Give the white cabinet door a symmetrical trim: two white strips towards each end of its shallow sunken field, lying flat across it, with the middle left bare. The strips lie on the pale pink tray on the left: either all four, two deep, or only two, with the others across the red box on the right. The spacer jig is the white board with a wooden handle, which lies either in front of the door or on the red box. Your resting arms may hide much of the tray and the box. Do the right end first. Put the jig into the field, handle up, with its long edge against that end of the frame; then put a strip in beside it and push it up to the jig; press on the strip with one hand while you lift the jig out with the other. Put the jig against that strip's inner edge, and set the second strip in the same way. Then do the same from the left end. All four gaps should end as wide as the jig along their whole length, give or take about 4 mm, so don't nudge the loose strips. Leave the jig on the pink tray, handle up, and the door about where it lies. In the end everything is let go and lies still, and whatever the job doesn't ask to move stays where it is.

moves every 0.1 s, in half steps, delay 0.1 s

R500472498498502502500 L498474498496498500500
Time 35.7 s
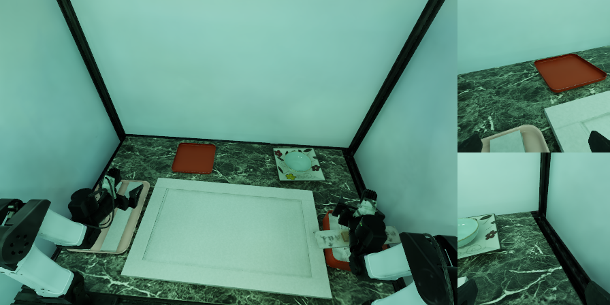C546 R610673363535517592594501465095 L409673382535519592593505464095

R500446496498506502500 L498446496492496501500
R501438488495518510500 L489452487480490504500
R503444486491532519500 L479470482468482504500
R502482480480542526500 L474522476448478506477
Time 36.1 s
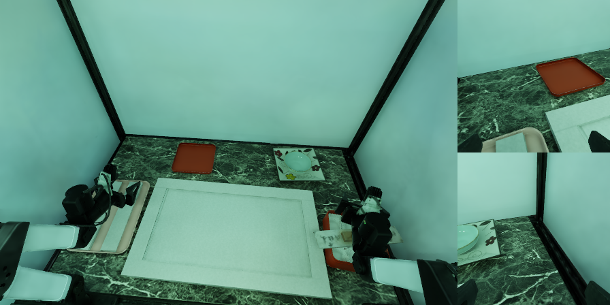C546 R610665361538516591592502462095 L408665380532520593594505466095

R508512469470548528500 L474564470434476507477
R515522459468554529500 L473574468432474507486
R518518452472558528500 L471566466436472507500
R518510448476558528462 L471556464440472507500
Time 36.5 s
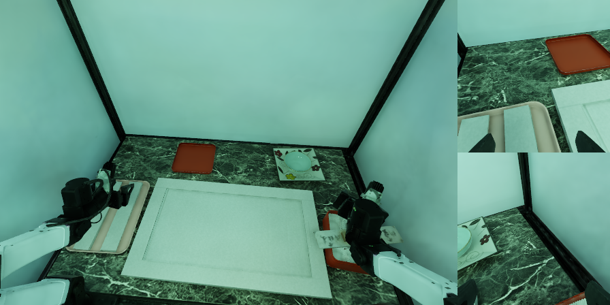C546 R609664359550531581583508445095 L405671376522544587597501475072

R518506444478560528462 L471546464442472508500
R518506442478558526476 L471538464444472508500
R515508441478558526500 L471538464446472508500
R513514439474558524500 L478532472460478505500
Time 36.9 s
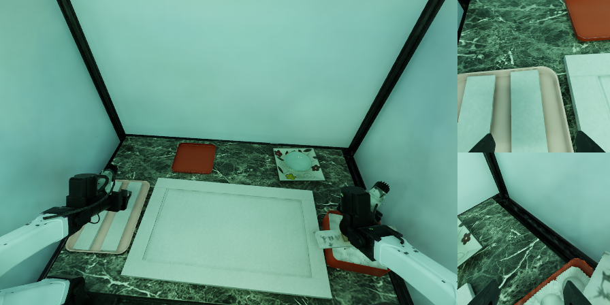C546 R609664355562546564566513426057 L401678371510567574599499487072

R511514435474558522500 L486522479474484504500
R511508435476556522500 L493506488486492501500
R511504431475556520500 L498492502496496500500
R509502433477552518500 L501486508
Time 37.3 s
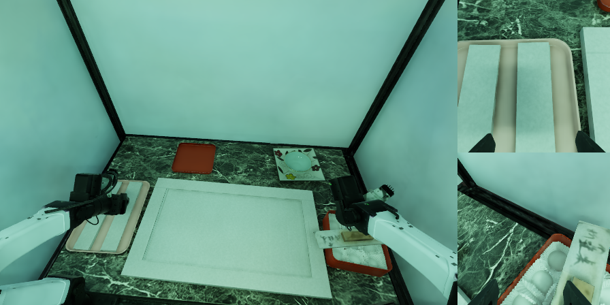C546 R610666349567562542544512411057 L399683367504577563600500494072

R507500439479546518500 L501482512
R506502443481540515500 L501484512
R504498450483536515500 L501490508
R505496456483534513500
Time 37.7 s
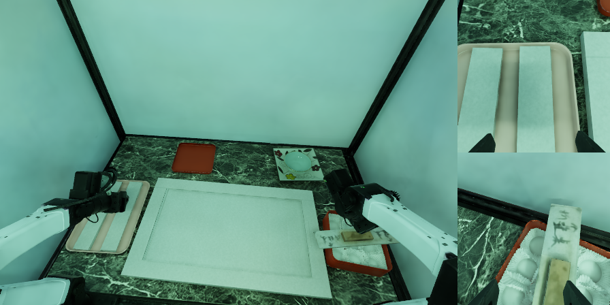C546 R610666344567570523525508403057 L399681368503577564600500495072

R505496458483534513500
R505496461485530511500
R506494467487520507500
R506492475490514503500
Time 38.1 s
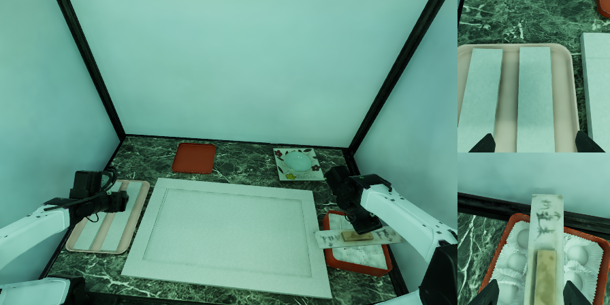C546 R609667340564576510511504401057 L399681368503577564600500495072

R507490481492508499500
R505488488494506498500
R505488490496504496500
R505490492
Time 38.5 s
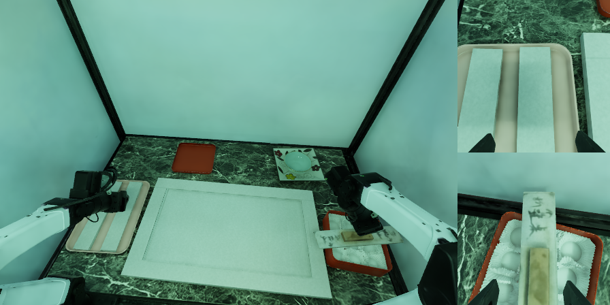C546 R609667339563577507508502400057 L399681368503577564600500495072

R506494494
R506496496
R504496500
R502498502
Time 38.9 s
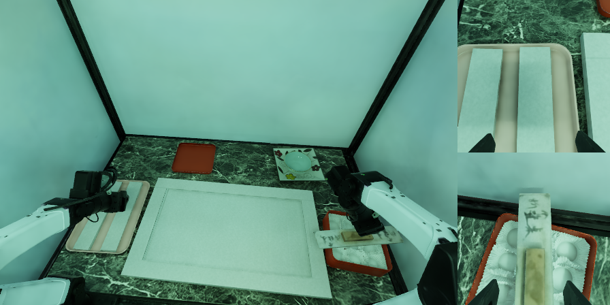C546 R610666337564577504506500400057 L399681368503577564600500495072

R502498502
R502498502
hold
R502498502
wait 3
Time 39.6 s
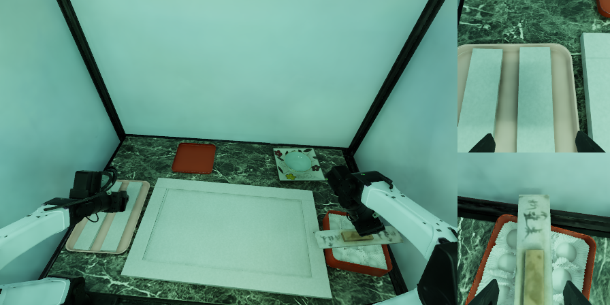C546 R610666337564577504506500400057 L399681368503577564600500495072

hold
hold
R500530502 L500530500
R502556500500502502500 L500554500
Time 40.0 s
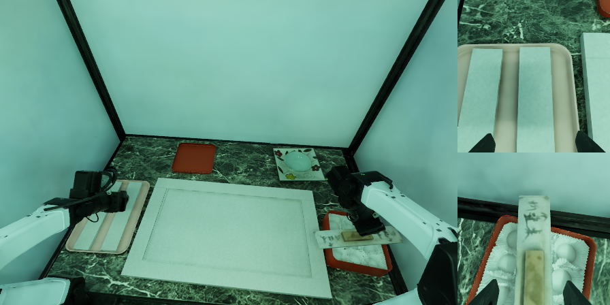C546 R610666338564576505506501400057 L399681369503577564600500495072

R504576498 L502572498
R504566498 L502560496
R500558502 L500542504
R498548506 L501528510508502499500
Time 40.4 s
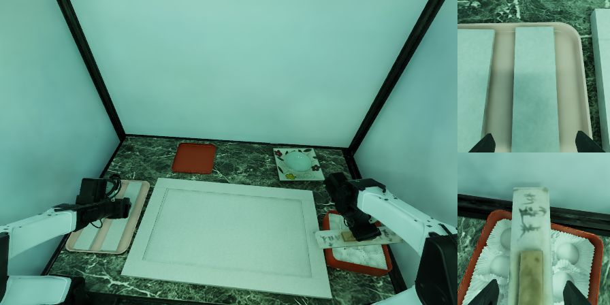C546 R611674337565576503506500400057 L399691367503579561600500495072

R498550502 L500532506508502499500
R500548500 L500534500
R500542498 L500528500
R500534496 L498520502
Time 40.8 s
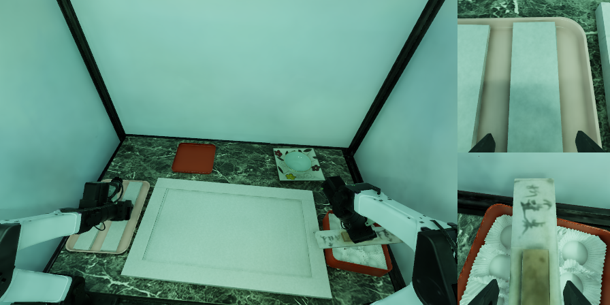C546 R611679338565576504505501400057 L399695368503578563600500495072

R500530496 L498516500
R500528496 L498516498
R500530494 L498516496
R501530492 L498518494
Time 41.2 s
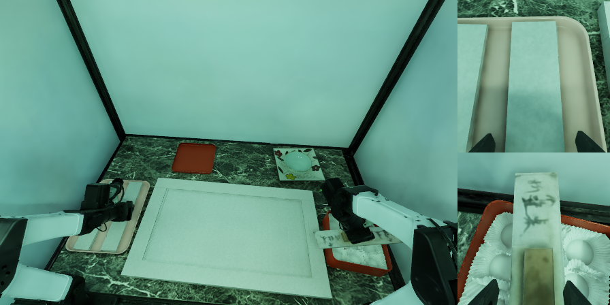C546 R610681338564576505505502400057 L399697369503577564600500495072

R501530490 L497520492
R501524492 L497518492
R501520492 L497514492
R501518492 L497508492
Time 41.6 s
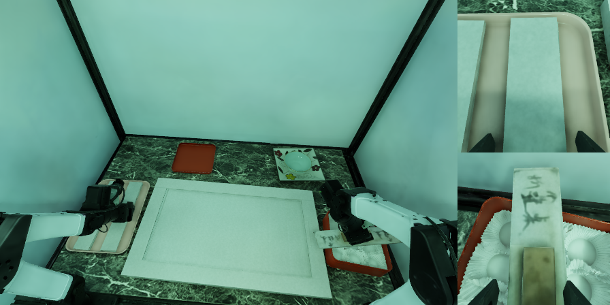C546 R610683338564576505505502400057 L399699369503577564600500495072

R501516490 L497506492
R501516488 L497508490
R501516488 L497508490
R501514490 L497506492
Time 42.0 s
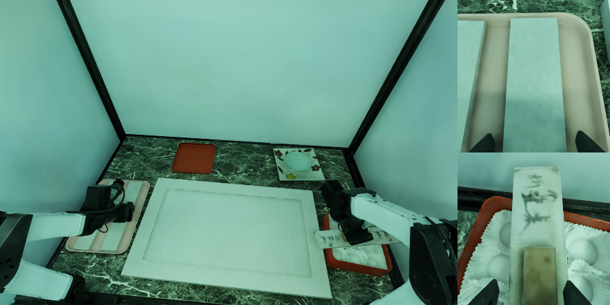C546 R611684338564576505505502400057 L399699369503576564600500495072

R500510496 L500502496
R498504498
hold
hold
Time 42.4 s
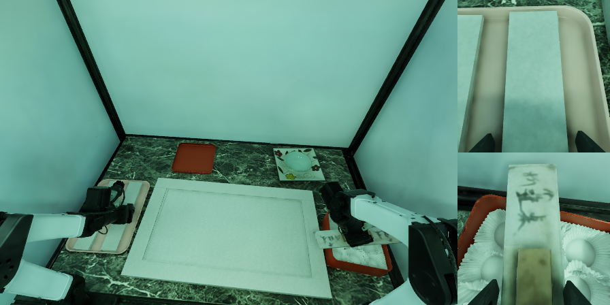C546 R611685337565576504505501400057 L399700368503577564600501495072

hold
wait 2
R498502500500500502462 L500498500500500500470
R498502500500500502462 L500498500500500500470
R498500500500500500476 L500498500500500500481
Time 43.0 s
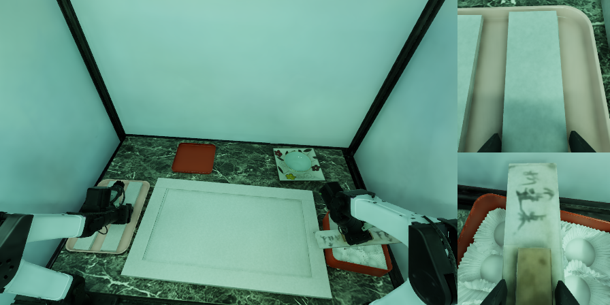C546 R611685337564576504505501400036 L399700368503577564600501494057

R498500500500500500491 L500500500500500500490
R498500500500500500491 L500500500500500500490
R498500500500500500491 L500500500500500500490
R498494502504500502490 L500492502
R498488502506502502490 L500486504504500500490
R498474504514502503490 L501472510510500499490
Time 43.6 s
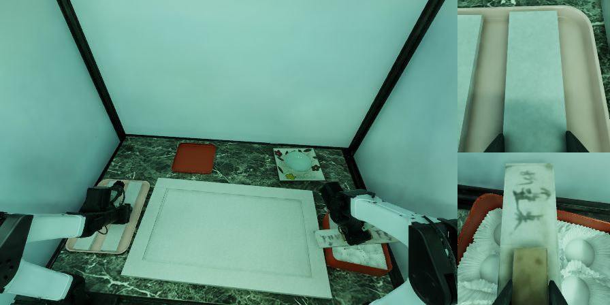C546 R611685337564576504506500400029 L399700368503577564600501494053

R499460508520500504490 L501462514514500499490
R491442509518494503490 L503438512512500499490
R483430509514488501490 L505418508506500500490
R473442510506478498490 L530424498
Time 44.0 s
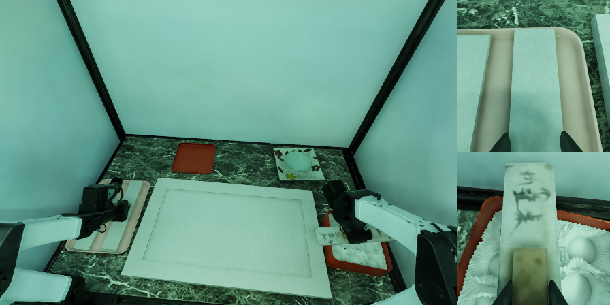C546 R610682338562578509506507400029 L399693369504572569600500494044

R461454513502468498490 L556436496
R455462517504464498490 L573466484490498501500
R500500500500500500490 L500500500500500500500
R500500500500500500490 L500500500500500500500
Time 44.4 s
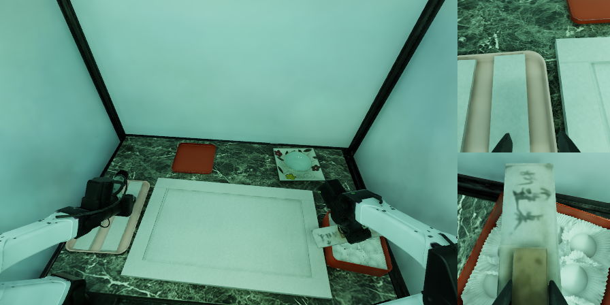C546 R605678338561578516518506402029 L410683369510570570599499487042

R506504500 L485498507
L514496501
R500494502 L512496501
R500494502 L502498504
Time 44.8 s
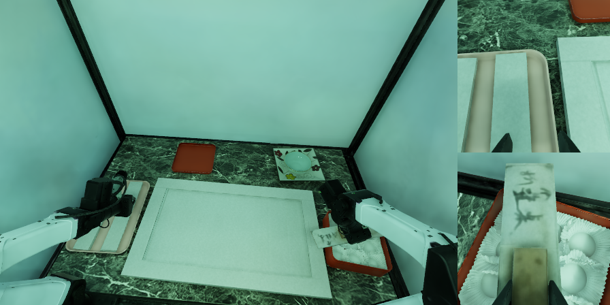C546 R606679338560579514517505402029 L408684369509570571599499489042

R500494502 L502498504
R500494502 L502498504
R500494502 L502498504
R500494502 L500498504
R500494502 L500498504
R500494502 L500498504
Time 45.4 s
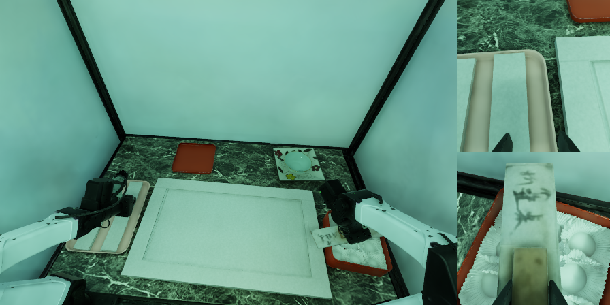C546 R606679338560579514517505402029 L408684369509570571599499488042

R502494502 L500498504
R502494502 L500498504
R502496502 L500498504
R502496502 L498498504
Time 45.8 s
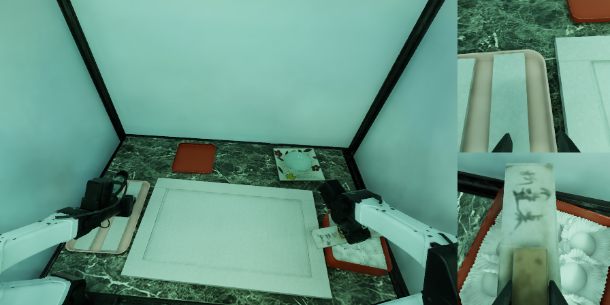C546 R605679338560579515517505402029 L408684369509570571599499488042

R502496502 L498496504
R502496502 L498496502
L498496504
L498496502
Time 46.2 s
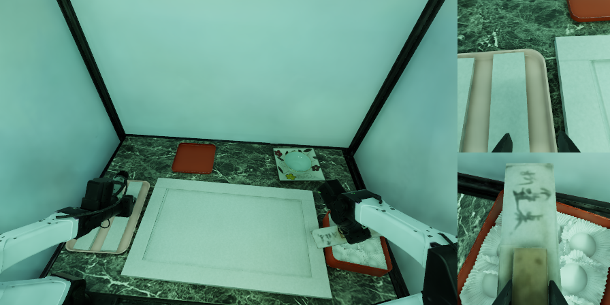C546 R606679338561578515517506402029 L408684369509570570599499488042

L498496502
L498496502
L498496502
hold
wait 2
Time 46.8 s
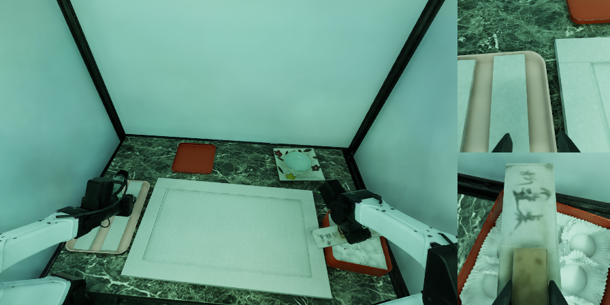C546 R606679338561578515517506402029 L408683369509570571599499488042

hold
L478518498494496500530
L458534497488492503530
L460534497486492503518
L463546495486494503500
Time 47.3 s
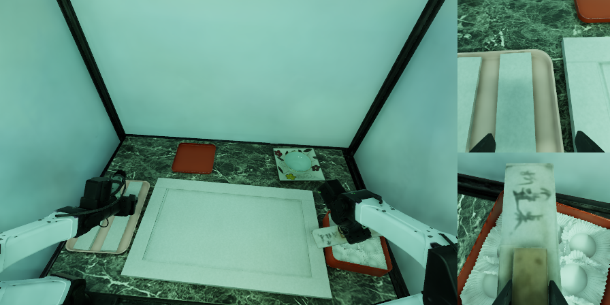C546 R606679338561578515517506402029 L405685370506571570600500492072

L473544494488498501500
L473544494488500501500
L483546491490502501500
L495544490494504498500
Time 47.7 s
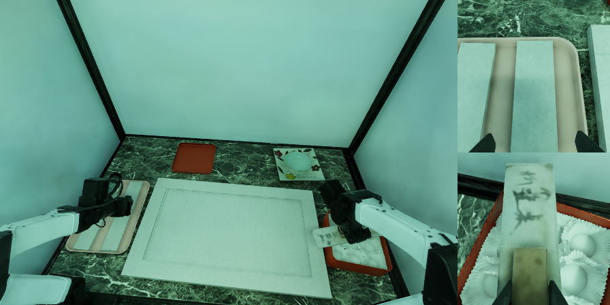C546 R606679338561578515517506402029 L399690370501575566600501497072

L503542488496506498500
L503542484496506498500
L503540482494504498500
L503536482494504498500
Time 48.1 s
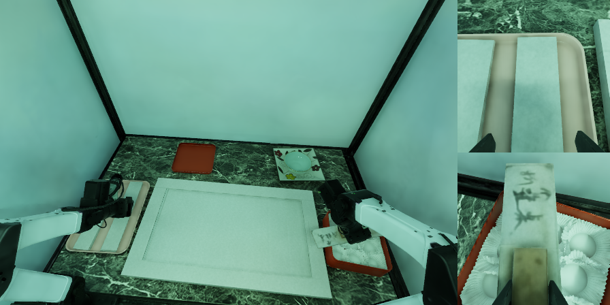C546 R606679338561578515517506402029 L399693371501575566600502496072

L501536482494504498500
L500538480494504498500
L500540478494504498500
L500538478494504498500
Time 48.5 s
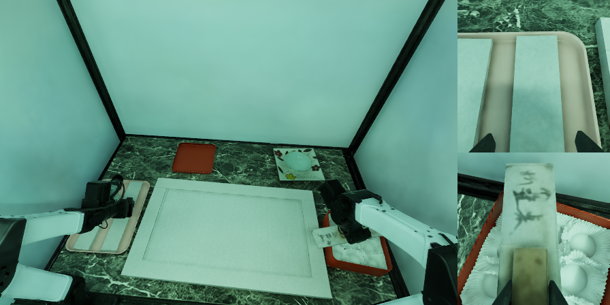C546 R606679338561578515517506402029 L399695371501575567600502496072

L500532478494504498500
L500528478494504498500
L500526478492504499500
L500526476492504499500
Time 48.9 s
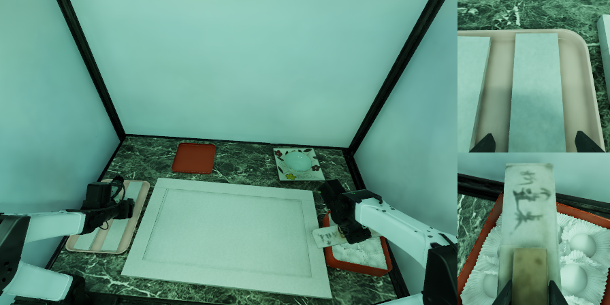C546 R606679338561578515517506402029 L399696372501574567600501496072

L500528476490504499500
L500528476490504499500
L500526478492504499500
L501518484494502498500
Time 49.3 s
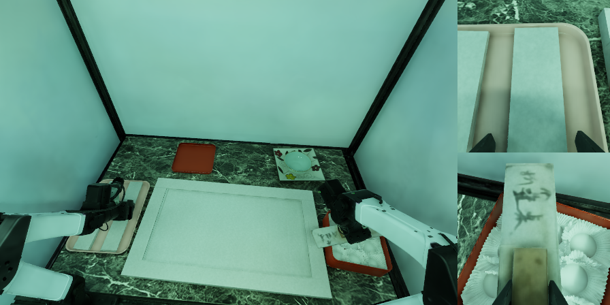C546 R606678338561578515517506402029 L399698370502575566600501496072

L501508492
hold
hold
hold
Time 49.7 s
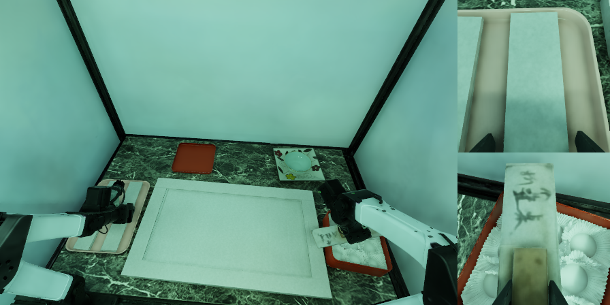C546 R606678338561578515517506402029 L399699368503577564600500495072

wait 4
L500498502500500500470
L500498502500500500470
L500498502500500500482
L500498502500500502490
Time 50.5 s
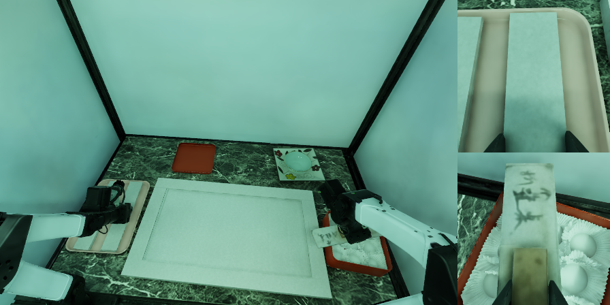C546 R606678338561578515517506402029 L399699368503577564600500494053

L500498502500500502490
L500498502500500502490
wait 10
R490488501500492500490 L498492504504500500490
R480476504500486500490 L500486506
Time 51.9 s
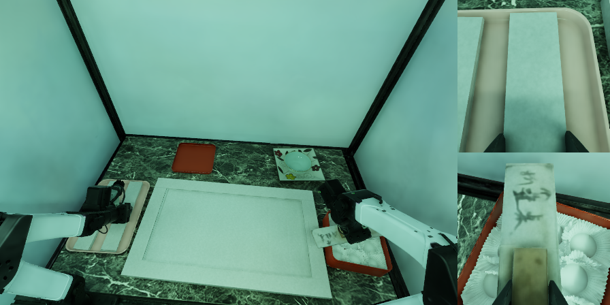C546 R606678338561578515517506402029 L399699368503577564600501495053

R466476507498474500490 L501472510512500499490
R456480505496466498490 L503458514516500497490
R454492504494460496490 L503428514516500497490
R452502504492458497490 L505408510514500497490
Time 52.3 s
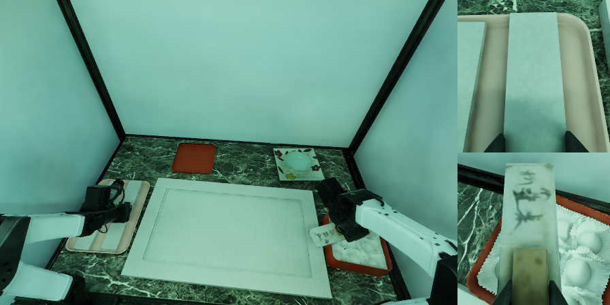C546 R601674340558578524527509404029 L399697369503576565600501495053

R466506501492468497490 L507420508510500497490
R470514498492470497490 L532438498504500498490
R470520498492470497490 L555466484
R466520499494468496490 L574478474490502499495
